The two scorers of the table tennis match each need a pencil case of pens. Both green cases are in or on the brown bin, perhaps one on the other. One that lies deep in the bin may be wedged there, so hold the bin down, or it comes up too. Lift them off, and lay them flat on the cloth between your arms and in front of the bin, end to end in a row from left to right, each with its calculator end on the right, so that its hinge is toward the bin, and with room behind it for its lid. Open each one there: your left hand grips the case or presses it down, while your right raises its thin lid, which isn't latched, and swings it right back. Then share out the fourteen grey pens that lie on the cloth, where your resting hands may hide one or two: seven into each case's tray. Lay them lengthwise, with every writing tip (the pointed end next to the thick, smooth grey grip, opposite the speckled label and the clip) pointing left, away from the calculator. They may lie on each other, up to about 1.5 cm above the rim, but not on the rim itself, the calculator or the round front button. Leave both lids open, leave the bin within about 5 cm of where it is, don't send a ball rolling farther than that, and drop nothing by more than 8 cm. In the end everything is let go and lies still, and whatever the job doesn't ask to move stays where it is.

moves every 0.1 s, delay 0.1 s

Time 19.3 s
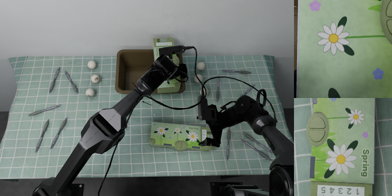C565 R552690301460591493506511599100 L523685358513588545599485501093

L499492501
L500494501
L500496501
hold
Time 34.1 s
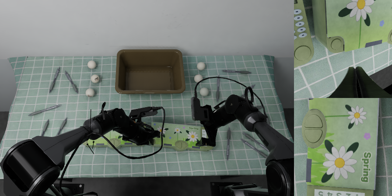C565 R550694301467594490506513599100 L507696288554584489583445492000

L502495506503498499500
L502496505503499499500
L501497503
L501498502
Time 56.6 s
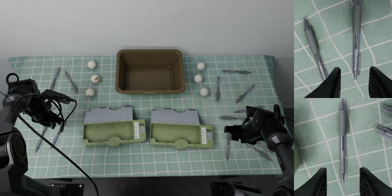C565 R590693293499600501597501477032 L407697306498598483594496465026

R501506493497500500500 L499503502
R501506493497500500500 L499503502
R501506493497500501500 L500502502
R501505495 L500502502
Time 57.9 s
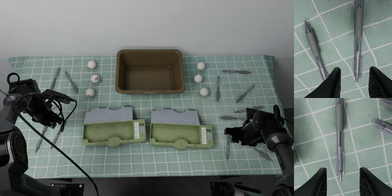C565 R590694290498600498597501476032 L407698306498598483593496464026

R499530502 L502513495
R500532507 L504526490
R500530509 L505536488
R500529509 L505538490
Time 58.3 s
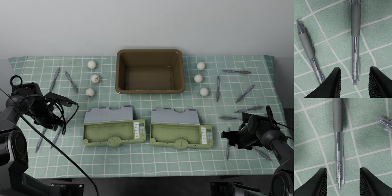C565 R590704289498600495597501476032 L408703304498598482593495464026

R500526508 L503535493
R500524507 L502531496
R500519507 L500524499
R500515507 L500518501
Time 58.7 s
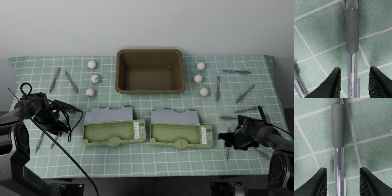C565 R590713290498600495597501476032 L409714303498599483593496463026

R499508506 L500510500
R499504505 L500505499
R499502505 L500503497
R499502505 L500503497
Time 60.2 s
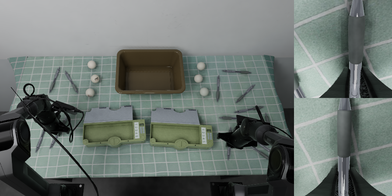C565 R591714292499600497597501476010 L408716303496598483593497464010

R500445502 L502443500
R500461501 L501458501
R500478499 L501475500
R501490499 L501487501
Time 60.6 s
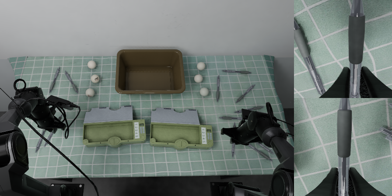C565 R590701292498600496597501477010 L408703302496598482594497465010

R502493502 L501490502
R502493503 L501490502
R502493503 L501492502
R502494502 L500496501
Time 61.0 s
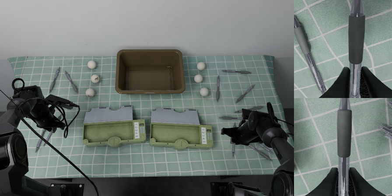C565 R590700292498600497597501477010 L408701303496598482593497465010

R501496501 L500498501
hold
hold
hold
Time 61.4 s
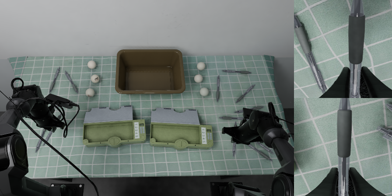C565 R590699293498600497597501477010 L408701303497598483593497464010

R492500502500493500491 L508500500500491500491
R484500504501485500491 L516500500500483500491
R477500506500479500491 L523500500500476500504
R474500507500476500491 L525501499500474500500
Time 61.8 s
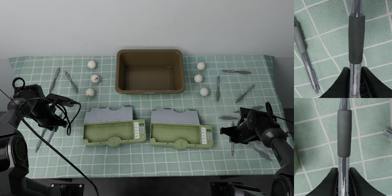C565 R587699293498600497599501484010 L411700303498599483596497474010

R474500507500476500491 L526502499499473500490
R474501506500476499491 L526502497499473500491
R474502505500476499491 L526502497499473500504
R475503505499476499491 L525502497499473500500
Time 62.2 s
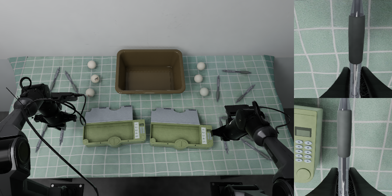C565 R578698296499600498600502510010 L420700303503599484600497502010

R475503506499475500491 L525503498499473500490
R475503507499475500491 L525503499500473500491
R474503506499475500491 L525503500500473500504
R474503506499476500491 L525503501501473501500
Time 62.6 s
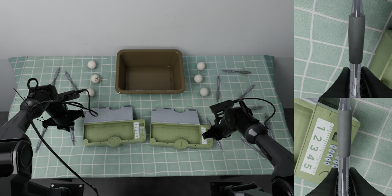C565 R570698298499600498594502535010 L429700302508598483595498530010

R474503506499476500491 L525503502501473501490
R474503505499476499491 L525503502501473501491
R474503505499476499491 L524503502501473500504
R474503505499476499491 L524503502501473500500
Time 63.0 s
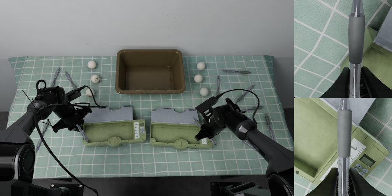C565 R561698301499600498581502558010 L437700302511598486583499556010

R474503505499475499491 L524504502501473500490
R475504504499475499491 L525503502501473501491
R475504504499475499491 L525503502501472501504
R475504504499475499491 L524503501501472501500
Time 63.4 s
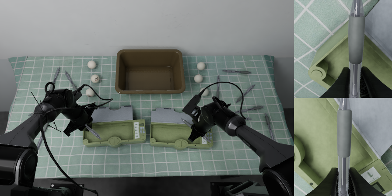C565 R551698303500600498564501577010 L446700303514599489564499577010

R475503504499475499491 L524503502501472500490
R476503504499475499491 L524503502501473500491
R478503503499475499491 L524503502501473500504
R479504503499475499491 L524503502501472500500
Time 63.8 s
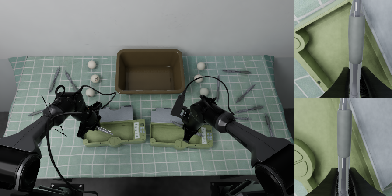C565 R543698305500600498541501591010 L455700303515599494539500592010

R481506502499477499491 L523503502501472500490
R483508502499478499491 L523503502501473500491
R487510501499482499491 L519506502501477500504
R490512501499485499491 L515510502501481501500
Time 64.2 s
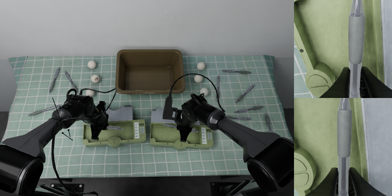C565 R536699306501600498519502598010 L463700304516599499510500599010

R493513500499490499491 L508513502501488501490
R495513500500493500491 L503516501500493501491
R495512501501495500491 L500517501500496501504
R496512501501497500491 L499516500
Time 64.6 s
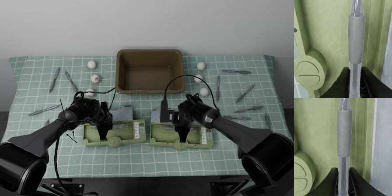C565 R535702306502600497509503600010 L467702305516599502497499600010

R498511499 L499513500500499501490
R499512498 L499512500
R500513497 L499513500500499501504
R500514497 L499514499
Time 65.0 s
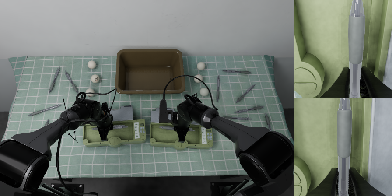C565 R534703307502600498509502600010 L467705305516599502496499600010

R500514497 L499515499500499501490
R500512497 L499512499
R500509497 L499509499500500501504
R500507497 L499507499
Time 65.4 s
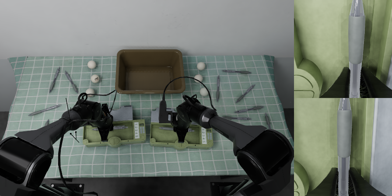C565 R534706307502600498509502600010 L467707305515599502496498600010

R500507496 L499507498500500501490
R500507496 L499507499
R500507496 L499506499499499501504
R500505497 L499505499
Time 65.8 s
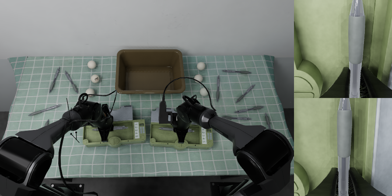C565 R534706306502600497508502600010 L467708305515599502496499600010

R500503499 L499503499500500500490
hold
L500500500500500500504
hold
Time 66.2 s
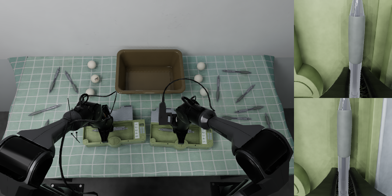C565 R534707306502600497508503600010 L466709304515599502496499600010

L500499500500500500490
R500500500500499500514 L500499501500500500514
R500499500500500500509 L500499501500500500510
R501482500500500500505 L499481501500501500505
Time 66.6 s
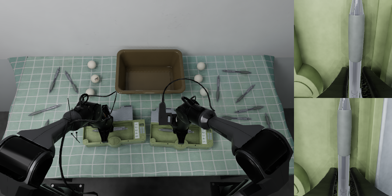C565 R534707306502600497507503600016 L466709304515599502496499600016

R502466500 L498464501
R514464503 L484464500500507500500
R526469506 L469475499500514500500
R536481509 L458488499500520501500
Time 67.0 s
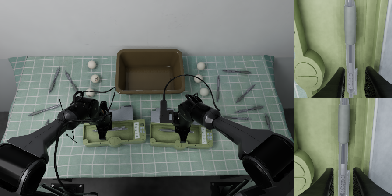C565 R536700306502600498506502600019 L465701305516599502499498600019

R540488510 L455494499500522501500
R541492508499500501506 L455497497499523500506
R542494506499500500506 L455498496499523500506
R542495505499500501505 L456498495499523499505
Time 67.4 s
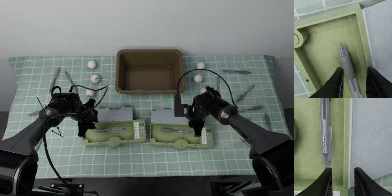C565 R549697311503600499506501600023 L450699306515599499523498597022

R541495505 L456498495499523499500
R541495505 L456498496499523499500
R540495505 L456498497499523500500
R540495505 L455499499499523500505
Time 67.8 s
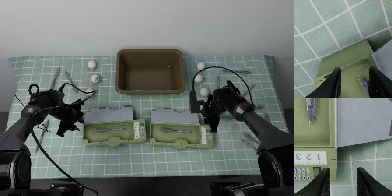C565 R563696314502600498505501600026 L435699305515599495546497589026

R539494505 L454499499499523500505
R539494507 L454499499499523500500
R539494509 L454499498499524500500
R537495508 L457499498499524500500
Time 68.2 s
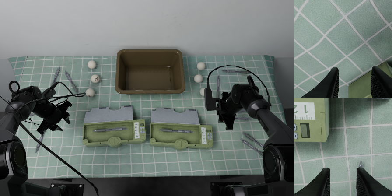C565 R577696316502600498505502600026 L420699305514599491566497575030

R534496507 L459499498499525500500
R528496506 L464499498499525500500
R524496506 L468499497499526500500
R520496505 L474498497499526500500
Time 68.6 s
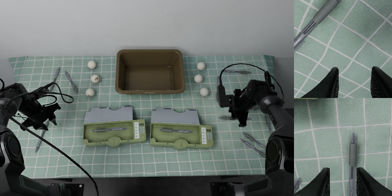C565 R588695319502600498505502600026 L407699305511599488584497554030

R517496504 L478498497499526500500
R514496503 L481498497499526500500
R512496503 L483499497499525500500
R510497502 L486499498499525500500
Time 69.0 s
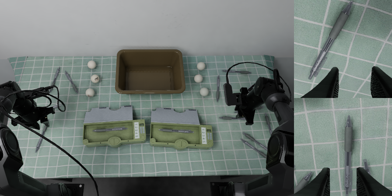C565 R594695320502600498505502600026 L400699305507599485596497528030

R509497502 L487499498499524500500
R505497501 L491498498499516500500
R505496502 L491498497499515500500
R505496502 L490498497499517500500
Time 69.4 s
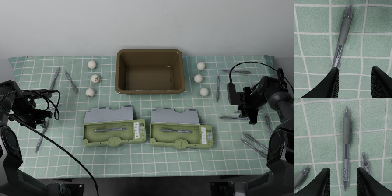C565 R597695321502600498504502600026 L397699305504599484600497504030

R507496502 L488498498499521500500
R507497502 L488498498499522500500
R505497501 L491498498499515500500
R502497500 L494499498499508500500
